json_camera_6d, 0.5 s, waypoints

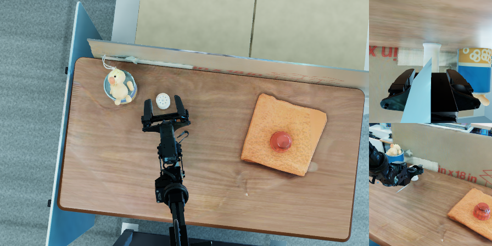R -44 -39 1192, -13 -89 44, -99 15 2, 49. Camera 1240, 1 -7 -100
{"arm": {"position": [-0.044, -0.039, 1.192], "rotation": [0.084, 0.429, 0.899, -0.988, 0.150, 0.020], "gripper": 0.049}}

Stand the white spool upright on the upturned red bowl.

{"arm": {"position": [-0.046, -0.048, 1.202], "rotation": [0.082, 0.429, 0.899, -0.989, 0.150, 0.019], "gripper": 0.042}}
